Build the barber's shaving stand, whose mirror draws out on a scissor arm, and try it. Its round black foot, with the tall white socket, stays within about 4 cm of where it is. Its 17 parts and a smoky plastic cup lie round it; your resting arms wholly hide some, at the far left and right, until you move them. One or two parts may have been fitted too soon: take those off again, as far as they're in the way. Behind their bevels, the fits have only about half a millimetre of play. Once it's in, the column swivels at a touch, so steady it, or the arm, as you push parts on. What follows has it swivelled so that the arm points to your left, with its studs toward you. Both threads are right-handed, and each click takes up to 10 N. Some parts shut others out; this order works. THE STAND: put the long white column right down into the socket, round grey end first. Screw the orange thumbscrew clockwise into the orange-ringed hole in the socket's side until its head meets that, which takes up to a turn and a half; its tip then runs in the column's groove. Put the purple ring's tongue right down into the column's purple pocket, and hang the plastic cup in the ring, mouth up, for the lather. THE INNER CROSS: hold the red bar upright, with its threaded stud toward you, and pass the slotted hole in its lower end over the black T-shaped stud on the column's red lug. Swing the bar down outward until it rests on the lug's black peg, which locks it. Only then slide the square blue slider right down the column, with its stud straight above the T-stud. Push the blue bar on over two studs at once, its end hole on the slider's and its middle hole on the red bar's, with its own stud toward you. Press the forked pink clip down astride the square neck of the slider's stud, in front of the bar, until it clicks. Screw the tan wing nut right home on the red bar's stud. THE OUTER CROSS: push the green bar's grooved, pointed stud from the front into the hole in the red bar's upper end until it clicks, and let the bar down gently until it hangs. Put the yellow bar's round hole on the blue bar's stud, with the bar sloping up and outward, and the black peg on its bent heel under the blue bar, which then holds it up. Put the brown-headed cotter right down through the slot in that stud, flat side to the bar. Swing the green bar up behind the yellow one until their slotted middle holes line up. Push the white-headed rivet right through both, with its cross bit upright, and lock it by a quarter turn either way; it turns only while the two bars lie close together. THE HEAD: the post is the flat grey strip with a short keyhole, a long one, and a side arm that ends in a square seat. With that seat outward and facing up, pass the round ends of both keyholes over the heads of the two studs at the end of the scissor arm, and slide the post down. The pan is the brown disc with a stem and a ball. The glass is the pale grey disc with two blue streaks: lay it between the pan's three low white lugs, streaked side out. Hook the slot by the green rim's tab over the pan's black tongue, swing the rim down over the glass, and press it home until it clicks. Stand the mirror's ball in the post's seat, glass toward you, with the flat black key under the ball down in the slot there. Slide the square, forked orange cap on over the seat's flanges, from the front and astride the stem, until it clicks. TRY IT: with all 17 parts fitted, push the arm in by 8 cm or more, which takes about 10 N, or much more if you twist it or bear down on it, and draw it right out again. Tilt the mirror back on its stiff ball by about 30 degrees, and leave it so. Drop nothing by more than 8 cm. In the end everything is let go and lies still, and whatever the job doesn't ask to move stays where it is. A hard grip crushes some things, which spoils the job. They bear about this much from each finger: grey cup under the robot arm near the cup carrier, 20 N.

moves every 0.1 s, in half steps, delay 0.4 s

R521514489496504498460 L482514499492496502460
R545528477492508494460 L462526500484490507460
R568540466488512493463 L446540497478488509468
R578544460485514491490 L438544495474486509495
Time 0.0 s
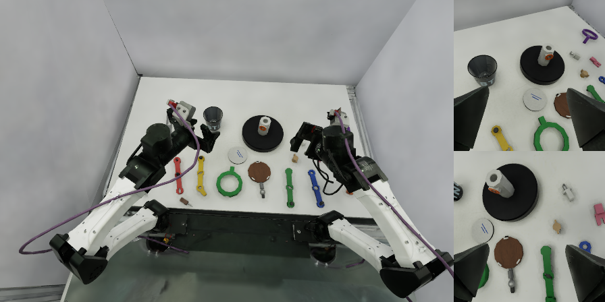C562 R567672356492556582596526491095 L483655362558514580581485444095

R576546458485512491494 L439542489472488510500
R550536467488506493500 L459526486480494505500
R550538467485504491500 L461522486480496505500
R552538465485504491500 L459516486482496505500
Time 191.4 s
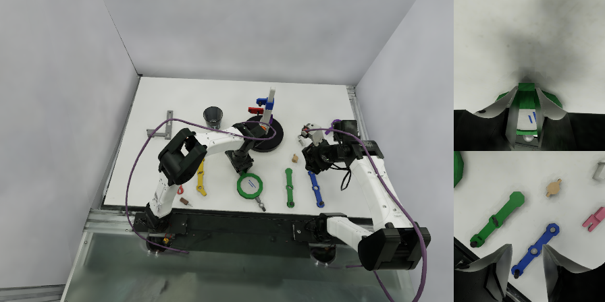C562 R576695347464585538572500569039 L514728352495600506588501547018

L502490502
L502492502
L504492504
L504492504
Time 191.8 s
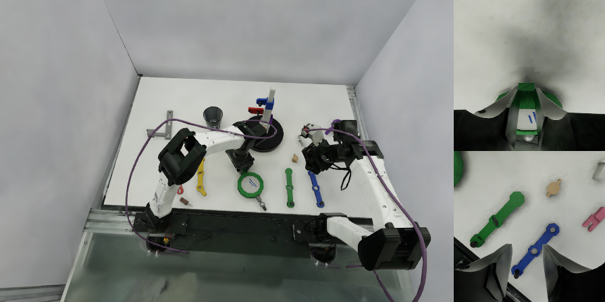C562 R576695347464585538572500569039 L515727353495600506588501547018

L504492504
L502494502
L502494502
L502496502
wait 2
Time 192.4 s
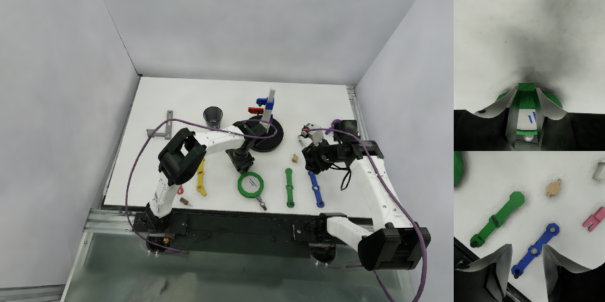C562 R576695347464585538572500569039 L515726353495600507588501547018

hold
hold
L492500504500506500490
L487500511500510500490
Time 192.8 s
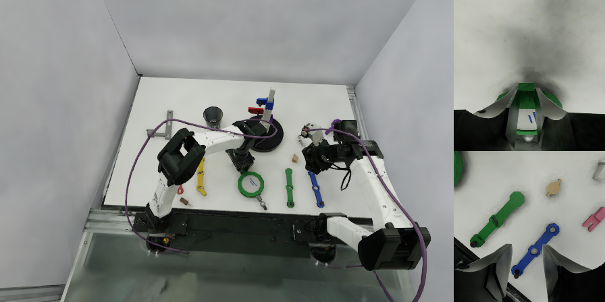C562 R576695347464585538572500569039 L515726353496600507588500547018

L475500517500518500490
L467500524500524500490
L461502522498530500490
L463504518498530500490
L468508510498528500490
L472514504496524502490
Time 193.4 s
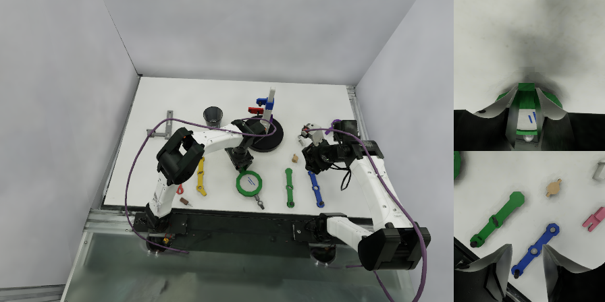C562 R576695347464585538572500569039 L513725355496600507590500543018

L476520497496520502490
L476524497494518502490
L478526495494514502490
L482528493494510502490
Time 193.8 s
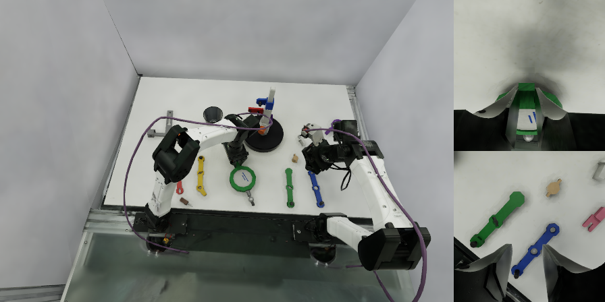C562 R576695347464585538572500569039 L509724360498600509595499532018

L487532489494506502490
L491534486494504502490
L493530484494502502490
L493528484494502502490
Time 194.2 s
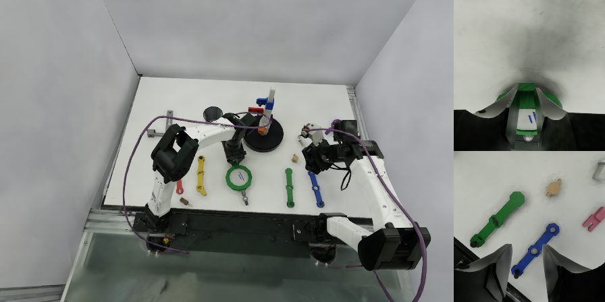C562 R576695347464585538572500569039 L506724361498600510597499525018

L491526484494502502490
L491526484492502502490
L491524484492500502490
L491524484492500502490
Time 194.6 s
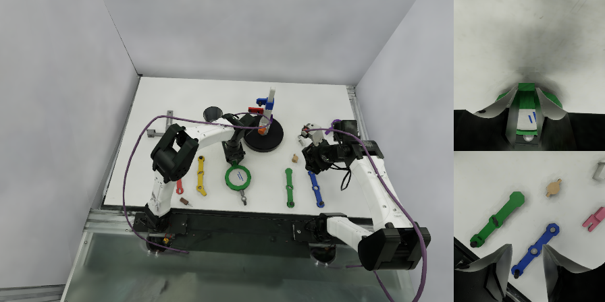C562 R576695347464585538572500569039 L506725362499599510597499524018

L491522484494500502490
L495516490
L498510496
L502506500
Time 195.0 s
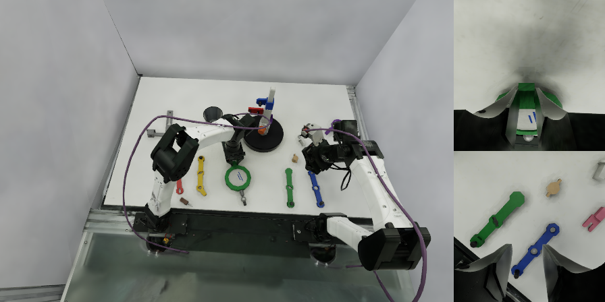C562 R576695347464585538572500569039 L506726361499600510597499523018

L502504500
L500504500
L498504498
L498504498
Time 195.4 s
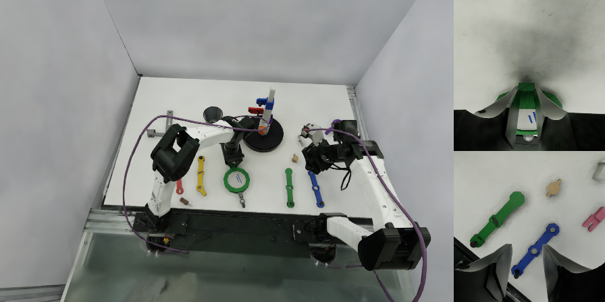C562 R576695347464585538572500569039 L505728360498600508597500523018

L498504498
L498504498
L498504498
L498504498
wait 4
R487490515506508502507 L500500500500500502526
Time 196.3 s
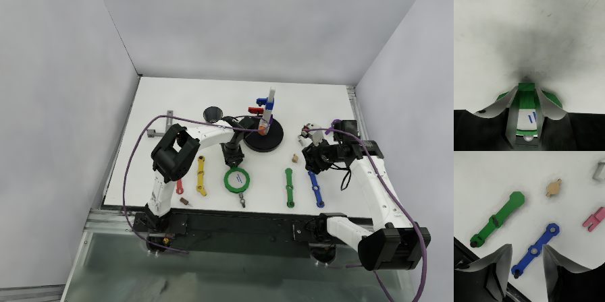C562 R576695347464585538572500569039 L505728360499600508597500523018

R475480527510514503507 L500500500498500502526
R461466548516526505505 L500484498500500500524
R451456561522534507500 L502468498
R461456560522534507500 L504462502
R462446570527540509500 L494436500504500498511
R462438580529544510500 L486412501506500496511
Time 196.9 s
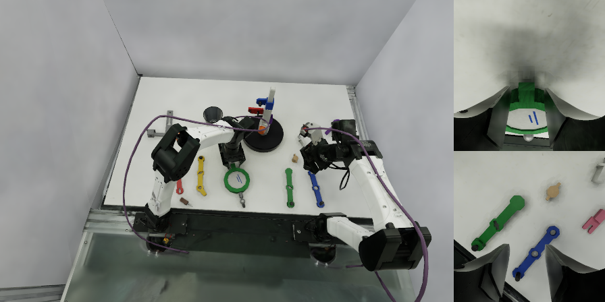C562 R574694348464585540574499567045 L505728360498600507597500523041

R466440574527538509500 L486412501508500494508
R464440574527536509500 L464410500510502493500
R470444572527538509500 L442420499510502493500
R466440574527538509500 L420430494508504496500
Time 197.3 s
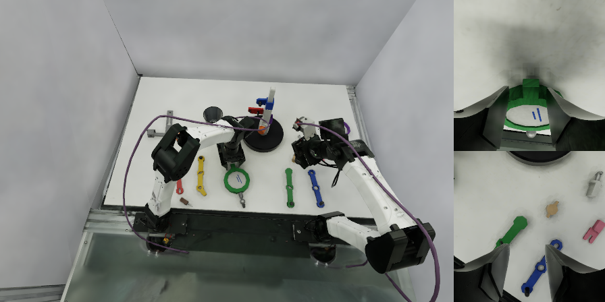C562 R567692354468581549581496559045 L504727358496600505597503523049

R473448562525532509500 L429452490504504498500
R473444564525532509500 L429462486504506500500
R473444564527534509500 L427470484504508500500
R464438570529536510500 L411474481504508502500
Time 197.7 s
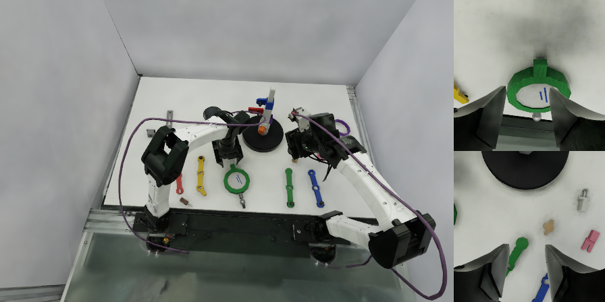C562 R561687361473576559588494547045 L499717357499600507597500523053

R471444560525530509500 L431472492506506500500
R473442562525532511500 L432474494508508498500
R473440564527534511500 L429484490506510500500
R466434568529536510500 L411492483506510500500
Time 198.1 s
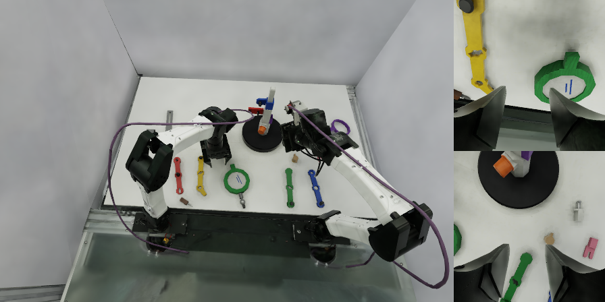C562 R556684367479571567593493537045 L487714355498600506597501523053

R471444556525528509500 L432488494508506498500
R475442557527530509500 L434492496510508497500
R475440559527532511500 L434498496510510497500
R468436564529534510500 L421508490508510500500
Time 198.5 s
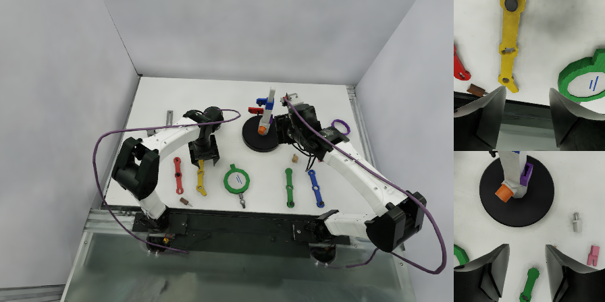C562 R551680373485566574596493526045 L476712352497600505598502522053

R471444556527530509500 L434504496508508500500
R479448547525528509500 L448504503510510499500
R486450541523528509500 L460506506510510499500
R486448541523526509500 L460510504510508499500
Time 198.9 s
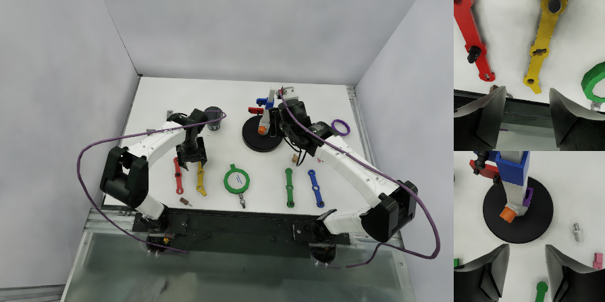C562 R546676379491560580598493516045 L464712350497600505598502521053

R484450539521524509500 L464508504510506499500
R488458533518520507500 L472504506512508497500
R490460529516518505500 L478500509512508497500
R491462525516516505500 L480500509510506497500
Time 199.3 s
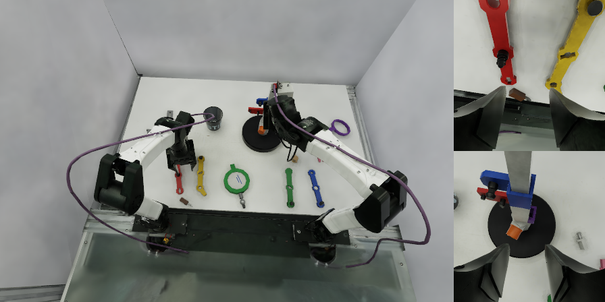C562 R542673384498554584600494507045 L455714348497600505598502520053

R491462525514516505500 L482500509510504497500
R491464525514514505500 L482502507508504500500
R491464525514514505500 L482502507508504500500
R493468518512512505500 L488498509510504499500
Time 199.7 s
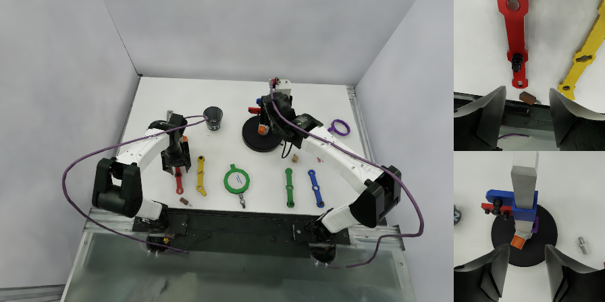C562 R540671387502551586600495501045 L451716347497600506598502519053

R495470516512512503500 L492498508510504499500
R497470514512510503500 L497496510510504497500
R497472514510510503500 L499494510510502497500
R497472514510508503500 L499494510508502500500
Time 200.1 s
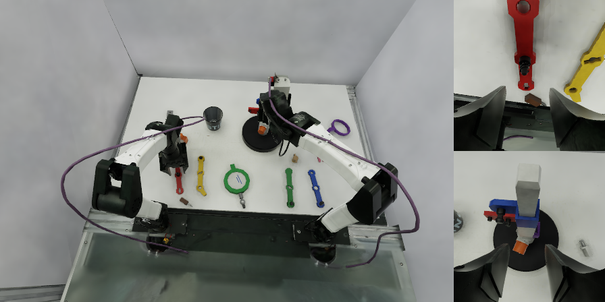C562 R539670389504549587600496498045 L448717347497600505598502518053

R497472512510508503500 L498494508508502500500
R499478510508506504500 L498494508508502500500
R500486506506504502500 L498498506
R500492504
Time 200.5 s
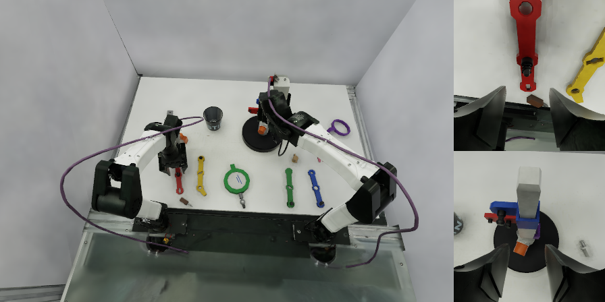C562 R539669390505548587600496496045 L448717347497600506599502517053

hold
hold
hold
hold
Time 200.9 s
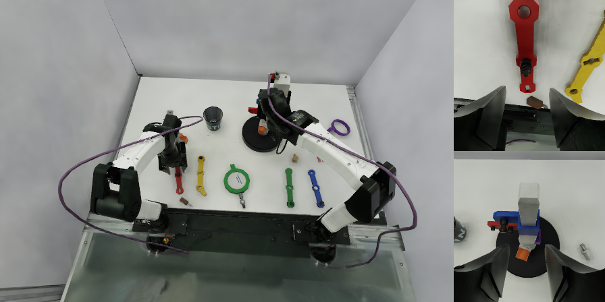C562 R538666391507545589600497493045 L448716348498599510599500516053

hold
R499508514
R501514526
R502516534500500500500
R502518532
R505508524
R507502522
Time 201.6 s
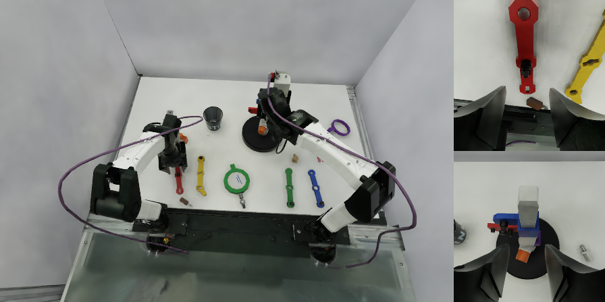C562 R538666392508544589600498493045 L448716348498599511599500516053

R505500520
R505504524
R505510524
R505512524
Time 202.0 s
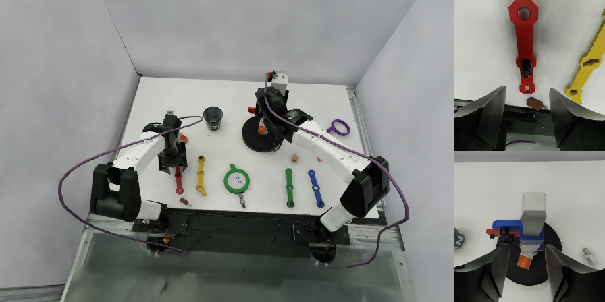C562 R537669395509544589600497491045 L448716348498599510599500516053

R505508520
R505504514
R505500510
R504500506
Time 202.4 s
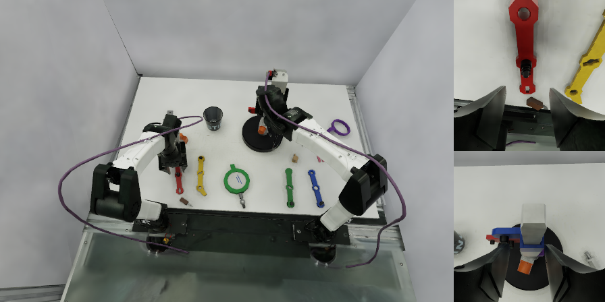C562 R538670398509544589600498491045 L448716348498599510599500516053

R504500506
R504500506
R504500506
hold
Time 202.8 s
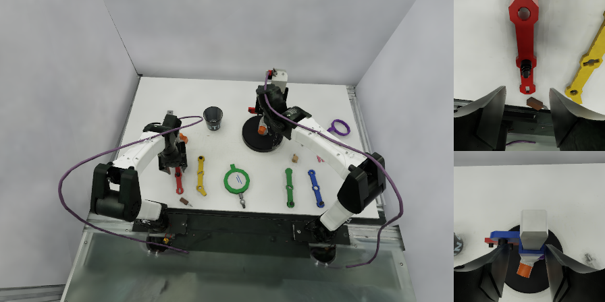C562 R538670399509544589600498491045 L448716348498599510599500516053

hold
hold
R500500498500500500460
R500498498500502500460
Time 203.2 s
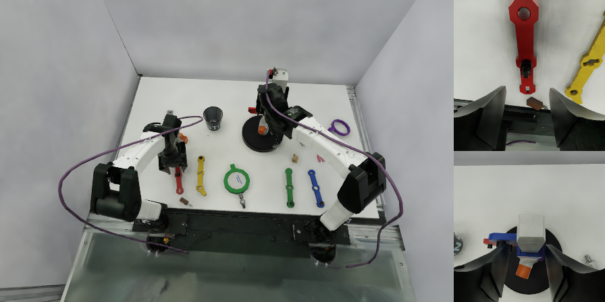C562 R538670400508544589600498492045 L448716348498599510599500516053

R500498498500502500466
R496498498500500502473
R496500498500500502473
R498502498500500500473
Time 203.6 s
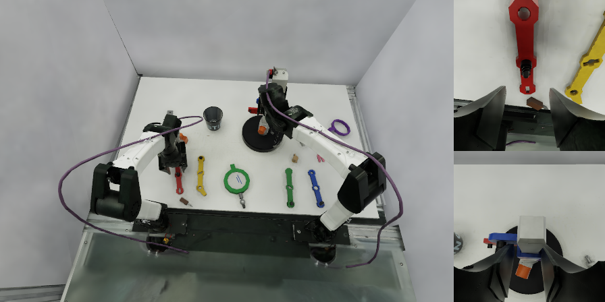C562 R538671400507545589600498493034 L448716348498599510599500516053

R498502498
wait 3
R500494498
R500486498
R500476498
R500466498
R502456498
R500448498
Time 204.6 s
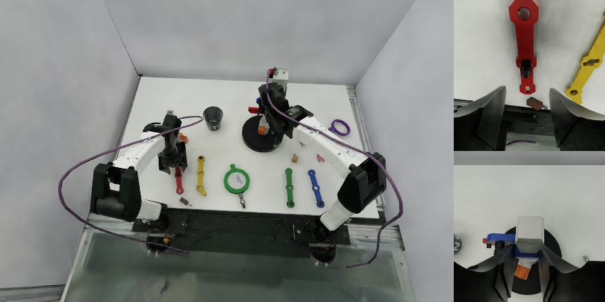C562 R539670400508545589600497493028 L448716348498599510599500516053

R500442498
R500438498
R500436498
R500436498
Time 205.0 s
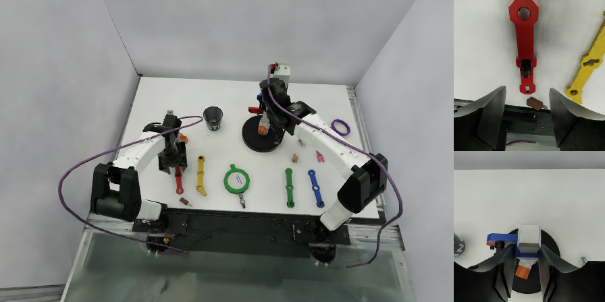C562 R539664400507544589600498493028 L448716348498599510599500516053

R500438498
R500438496
R500440496
R500440496
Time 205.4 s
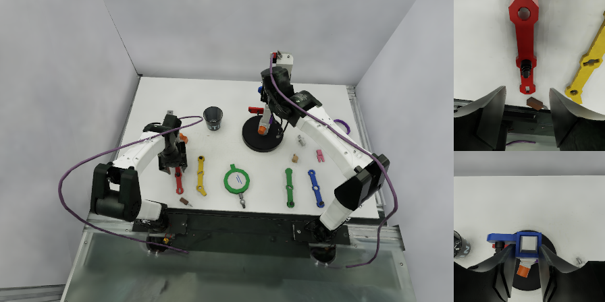C562 R539654400508544589600497493028 L448716348498599510599500516053

R502466494
R503498490492498492490
R505526490487498491490
R504528492487498491490
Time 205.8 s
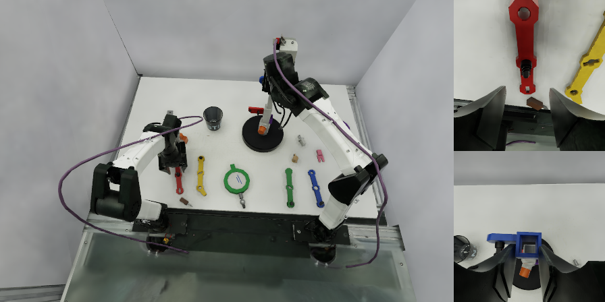C562 R538642401507542590600499492028 L448716348498599510599500516053

R502524494492498492490
R500520496492498494490
R500512496496498496490
R500510498
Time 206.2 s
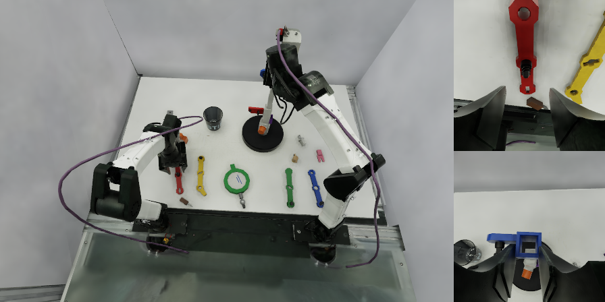C562 R538637401507541591600500492028 L448716348498599510599500516053

R500506498
R500506500
R500506500
R500506500
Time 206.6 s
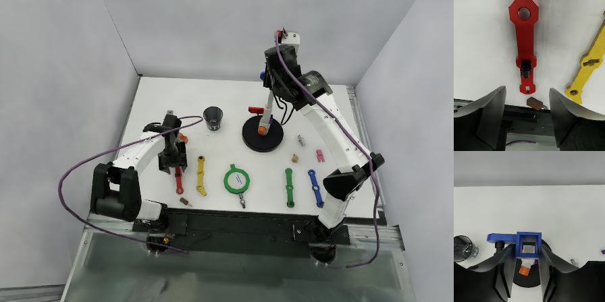C562 R539639400507544590600498493028 L448716348498599510599500516053

R500504500
hold
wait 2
R499496480
R498494462
